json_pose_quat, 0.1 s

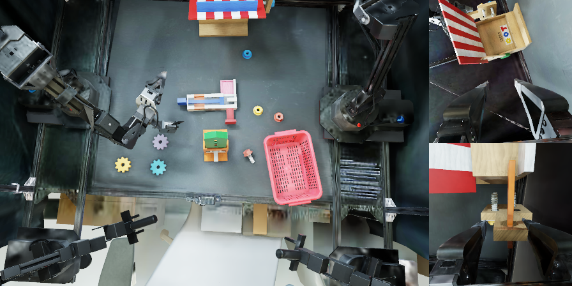R 379 -169 201, -4 27 -96, 99 11 -1, 52. L 34 154 187, 88 -44 -18, -6 26 -96, 39. Camera -311 -21 1048, 18 1 -98, 6 -100 0
{"right": {"position": [0.379, -0.169, 0.201], "rotation": [0.106, -0.660, -0.739, -0.087], "gripper": 0.052}, "left": {"position": [0.034, 0.154, 0.187], "rotation": [0.392, -0.334, 0.691, -0.507], "gripper": 0.039}}

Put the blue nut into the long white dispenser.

{"right": {"position": [0.383, -0.177, 0.232], "rotation": [0.105, -0.661, -0.737, -0.095]}, "left": {"position": [0.010, 0.169, 0.158], "rotation": [0.324, -0.444, 0.732, -0.403], "gripper": 0.038}}
